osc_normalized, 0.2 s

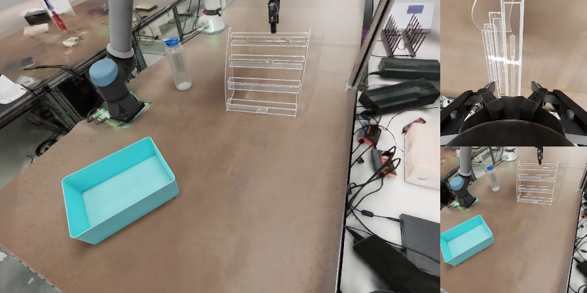R 630 357 305, 12 3 -99, -17 99 0, 85. Camera 840 -540 661, -34 56 -76, 91 41 -11

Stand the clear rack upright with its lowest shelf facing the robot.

[-0.050, -0.009, -0.054, -0.008, 0.070, 0.001, -0.54]
